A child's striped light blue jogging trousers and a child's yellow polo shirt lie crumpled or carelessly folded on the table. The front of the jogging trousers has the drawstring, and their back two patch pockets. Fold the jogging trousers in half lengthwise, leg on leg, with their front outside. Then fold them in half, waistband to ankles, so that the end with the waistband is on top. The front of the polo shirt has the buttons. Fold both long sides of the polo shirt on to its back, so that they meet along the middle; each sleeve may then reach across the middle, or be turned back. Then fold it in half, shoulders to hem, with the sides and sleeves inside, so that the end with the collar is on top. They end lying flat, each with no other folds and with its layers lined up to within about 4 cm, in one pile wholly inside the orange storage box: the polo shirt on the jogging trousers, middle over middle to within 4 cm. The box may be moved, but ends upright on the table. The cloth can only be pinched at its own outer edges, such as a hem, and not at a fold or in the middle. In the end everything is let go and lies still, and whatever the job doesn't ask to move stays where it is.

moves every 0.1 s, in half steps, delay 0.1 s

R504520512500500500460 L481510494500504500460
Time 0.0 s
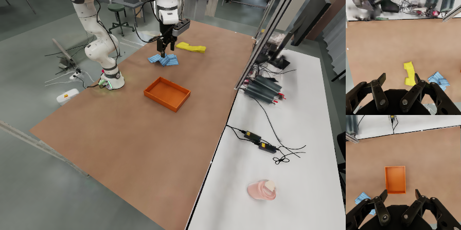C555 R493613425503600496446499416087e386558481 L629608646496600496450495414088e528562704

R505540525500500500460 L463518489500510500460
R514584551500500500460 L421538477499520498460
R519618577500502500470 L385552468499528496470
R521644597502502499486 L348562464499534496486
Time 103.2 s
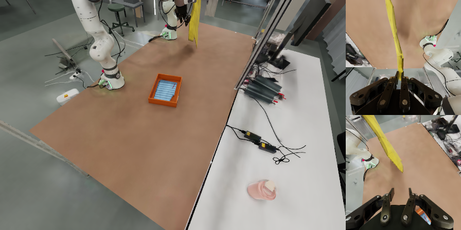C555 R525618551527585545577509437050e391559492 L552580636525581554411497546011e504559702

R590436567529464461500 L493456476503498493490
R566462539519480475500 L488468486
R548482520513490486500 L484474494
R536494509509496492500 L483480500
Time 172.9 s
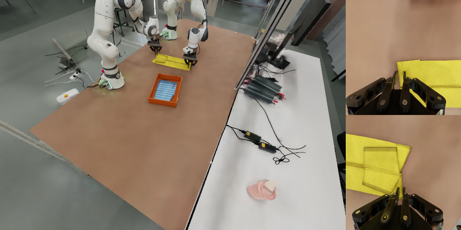C555 R460722606500600499400500507013e408579530 L549721552500600501404499529018e544600659

R502508506498500501488 L499516498499500503488
R501508502498500501488e495506511 L499512498499500503488
R500506500500500500488 L497512499499500503488
R499506498 L497512499
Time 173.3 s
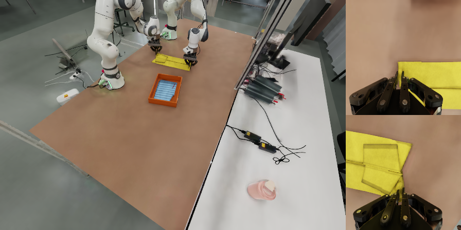C555 R460722607500600499400500507011e408580532 L550721551500600501404500529012e544600658

R499506498 L497512499
R499506498 L497512499
R499506498 L497512499
R499506498 L497512499
R499506498 L497512499
R499506498 L497512499
R499506498 L497512499
R499506498 L497512499
R499506498 L497512499
R499506498 L498512501
R499506498 L498512501
R499506498 L498512501
R499506498 L498512501
R499506498 L498512501
R499506498 L498512501
R499506498 L498512501
R505484497 L492490503
R511460495 L488468504
R514438493 L482446505
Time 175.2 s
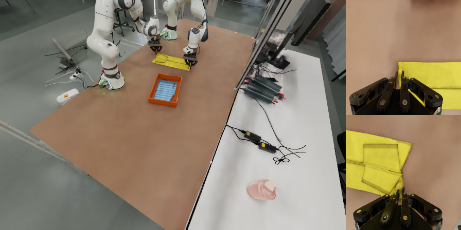C555 R460722607500600499400500507011e408580532 L550721551500600501404500529012e544600658

R519418489 L477424509
R513422486 L480428514
R504432485 L488438521
R496446483 L493454525
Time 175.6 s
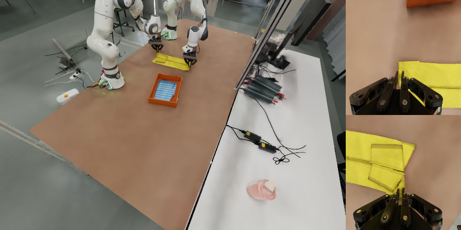C555 R463718608501600500400501506011e408579531 L548717549500600499404500529012e544599659

R493458483 L492466527
R493464483 L491474528505498504490
R493466483 L491474528505498504490
R493466483 L491474526
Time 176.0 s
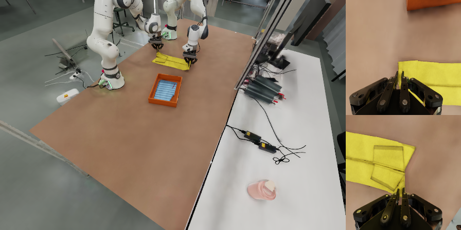C555 R464716608500600499400500506011e407578530 L548715549500600499404500529012e543597660

R493472486 L493478522
R492482488 L494486516
R493494493 L497494509
R494502499 L498502504
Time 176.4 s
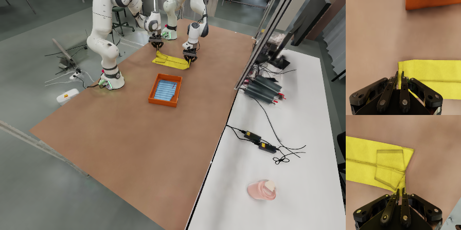C555 R463711606500600499400500507011e406576527 L547711552499600501404499527012e543595661

R498508501 L499506498
R502508503 L501506494
R505506507 L502506492
R506504505 L502504492
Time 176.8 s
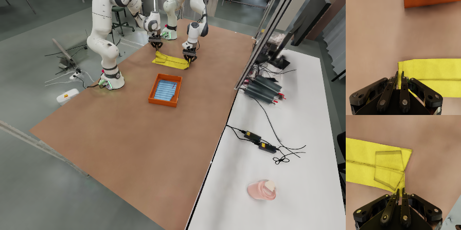C555 R462711605499600499400499507011e405575527 L546711553499600501404499528012e542594662

R506504508 L502504492
R506504508 L502504492
R505504507 L502504492
R505506507 L500504490
R505506504 L500504490
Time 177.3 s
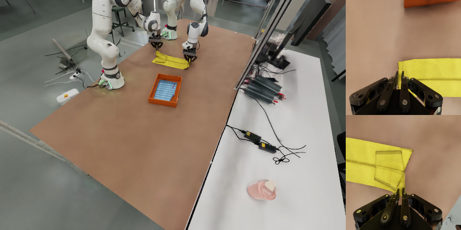C555 R462711605500600500400500507011e405575527 L546711553499600501404499528012e543594662

R505506504 L500504490
R505504504 L502504492
R503502505 L500504493
R502500503 L499504496
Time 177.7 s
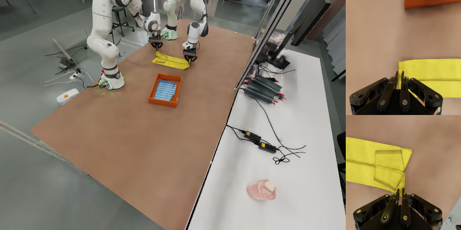C555 R463712605500600500400500507011e406575527 L547711553499600501404498528012e543594662

L498502497
hold
hold
hold
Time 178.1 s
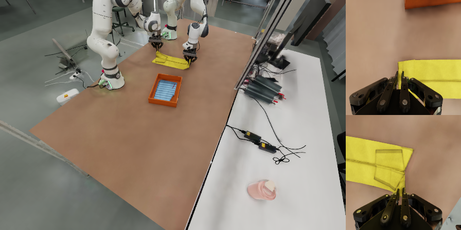C555 R463712606500600500400500507011e406576527 L547712552498600501404498528012e543595662

hold
hold
hold
hold
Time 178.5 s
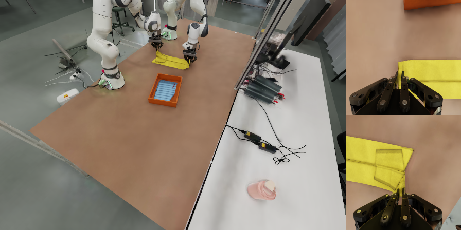C555 R463712606500600500400500507011e406576528 L546712552498600500404498528012e543595661

L504500502
R497512499 L502500503
R493524500 L502500503
R488538501
R486548505 L502500503
R487550506
R487550506
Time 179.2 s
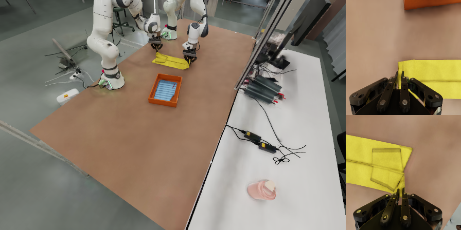C555 R461716606499600499400499506011e407577529 L546712552498600500404498528012e543595661

R492534506501502497521e493514525
R495520503501502497521e490508517
R498506504501502497521
R501498504502504499512
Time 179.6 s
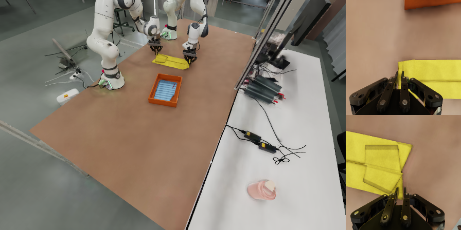C555 R460722606499600498400499505026e407580532 L546712552498600501404498528012e543595661

R502498503
R502498503
hold
hold
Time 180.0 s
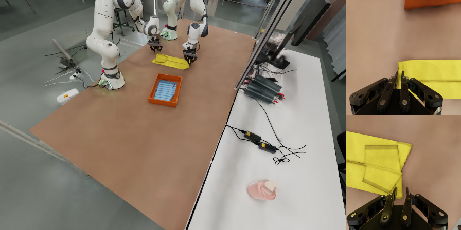C555 R460722606500600499400500506032e407580532 L546712552498600501404498528012e543595661

hold
hold
hold
hold
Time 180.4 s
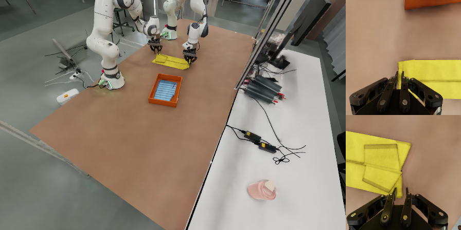C555 R460722607500600499400500507032e406580533 L546712552498600501404498528012e543595661

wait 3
R499510496
R498518494
R498518494
R498516494
R498512494500500500467
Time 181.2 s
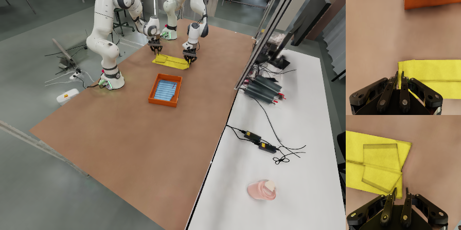C555 R460722607500600499400500507032e406580533 L546712552498600501404498528012e543595661

R498512494500500500467
R498512494500500500468
R488514494498498504484
R490514492497498502488
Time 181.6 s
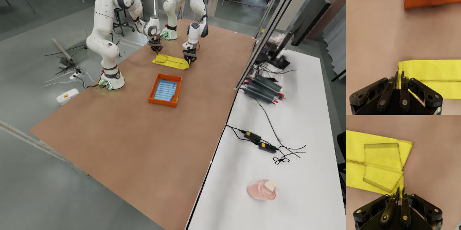C555 R461722607501600500400501508012e406580533 L546712552498600501404498528012e543595661

R490512492497498502488
R490512492497498502488
R490512492
R490512492
R490512492
R490512492
R490512492
R490512492
R490512492
R490512492
R490512492
R490512492
R490512492
R490512492
R490512492
R490512492
R490512492
R490512492
R490512492
R496488491
R502464492
R508440490
R513416491
R515420494
R515430497
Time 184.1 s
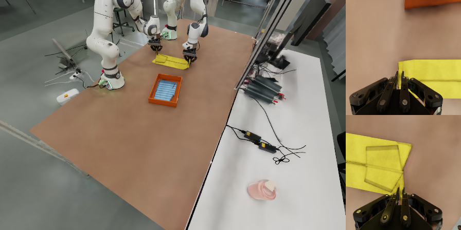C555 R461720606500600499400500508012e406579532 L546712552498600501404498528012e543594662

R512448496
R509462496
R509468496
R508470497
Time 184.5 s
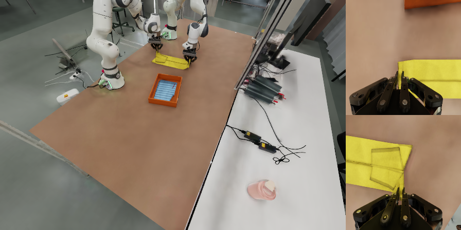C555 R462715606499600499400500508012e405577530 L546712552498600501404498528012e543594662

R508476497
R504484499
R502494499
hold
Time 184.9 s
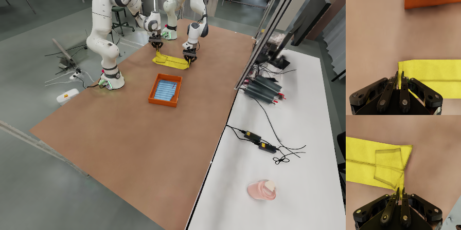C555 R463711606499600499400499507012e404576528 L546712552498600501404498528012e543594662

R502506499
R500506500
R500506500
R500506500
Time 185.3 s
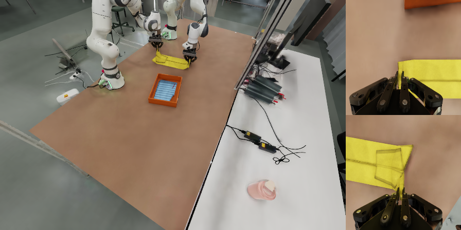C555 R463711606500600499400500506012e404575528 L546712552498600501404498528012e543594662

R500506500
R500506500
R500506500
R500506500
R501506502
R501504502
hold
R502500503
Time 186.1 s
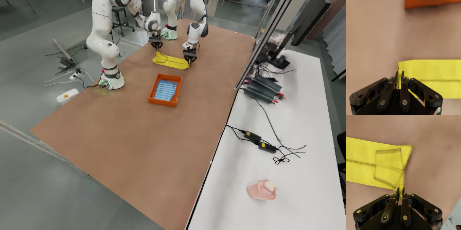C555 R463712605500600498400500506012e405576528 L546712552498600501404498528012e543594662

R501498504
R501498504
R508484497501500497490 L494486502501498504490
R515472490501498494490 L487472506501496509490
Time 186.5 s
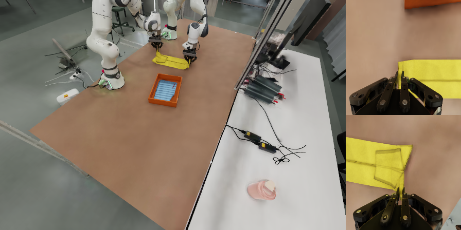C555 R463712605500600499400500507012e404576528 L546712552499600501404498528012e543594662

R528438471499498488490 L470440516505490521490
R540408455499498484490 L453410523506484533490
R540380435499494481490 L443386527506476540490
R532366417499490481490 L443374527502474542490
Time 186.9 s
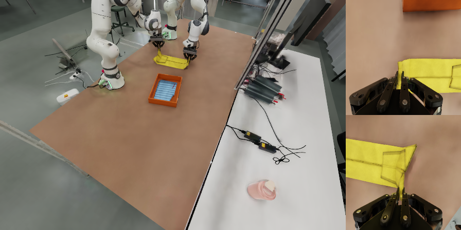C555 R469706604506600498400507505012e403573525 L543705554491600503403490523012e543592664

R515366395499480484490 L448378524500466539490
R501372378499470488490 L452386521498458536490
R487382358502456492490 L456396518497448531490
R479388344503446493490 L461400515497442527490
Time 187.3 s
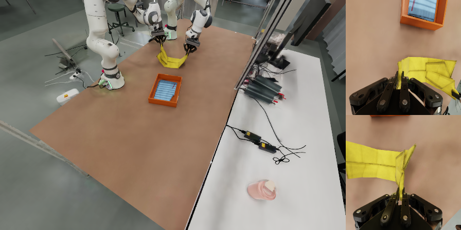C555 R476689592516599499401516496012e397565512 L537687557474596500404474505012e544585672

R471394332503438493490 L470404509494436523490e460432562
R466400329504434492490 L477408502492432520490e448430563
R461406328505432494490 L479414495491430518490
R459414329505430494490 L482418491490430517490
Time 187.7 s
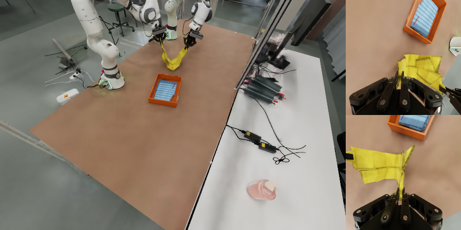C555 R477674570520598504407520468012e386559491 L533674558465593489410463476012e540577679

R462422329505430494490 L476424480490430517490
R464430328505430494490 L475430471488430518490
R469440329505432497490 L470438457487432516490
R473448331506434498490 L467446445487434516490
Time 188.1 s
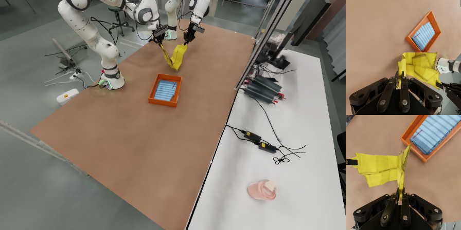C555 R476664544520597511423523440012e373560468 L530664555465590474426456448012e533570685

R477458333507436500490 L462454431484436516490
R482464337507438500490 L457460420483440514490
R484472341507440500490 L455466407481444515490
R485474342507442500490 L456470401481446515490
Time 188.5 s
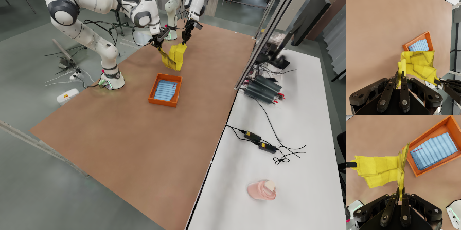C555 R476659517516597517444523420012e363567450 L524659546470586458448449432012e528568685

R488476343506446498490 L462474390482450513490
R493474342506450498490 L466480380484454511490
R494476344506454498490 L467486365482460510490
R494480344506456498490 L468492349481464511490
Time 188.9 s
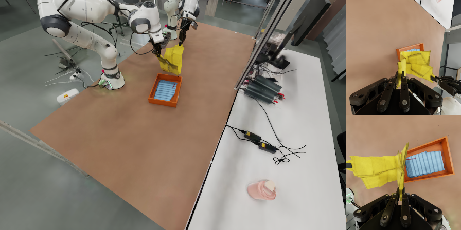C555 R476657491511597520465523409012e356575441 L517655534480582446468442425012e523569680

R495482355507462500490e481528472 L472498344481470511490
R494484365507464500490e488522476 L476504346484474511490
R494484397504470499490 L485506369487480509490
R495486426504476499490 L491506389487484506490
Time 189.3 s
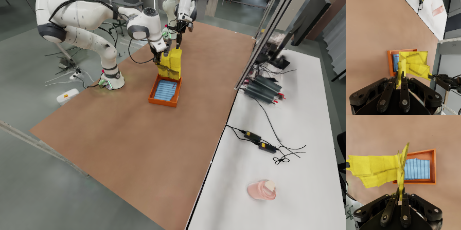C555 R476657467507597523480524405012e353578437 L511654517486578438482437425012e521574670

R495488465503482501490 L501502421489490505490
R495490489503486501490 L506500445492494503490
R495490503503488501490 L510498462494496502490
R495492511503490501490 L510496469494496502490
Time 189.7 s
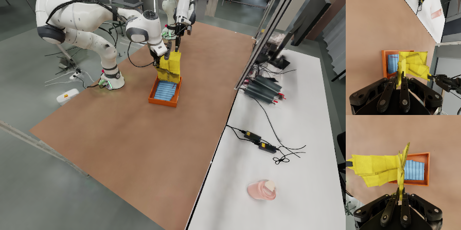C555 R476656459506597524485524404012e353579436 L509655509488576436487435425012e519579663

R495492511503490501490 L507498471494496502490
R497490509503490501490 L505500472
R497490509504492499490 L502502474
R497490507 L501504480
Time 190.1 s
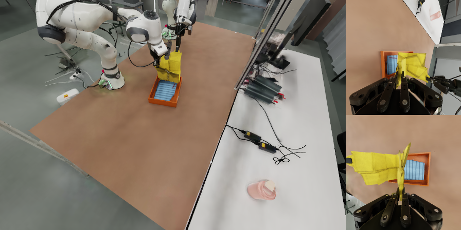C555 R476656459505597524487524404012e354579436 L510654507488575435488434426012e519580663

R499494506 L501504487
R497496507 L501502494
R497498507
R497498507 L502496503
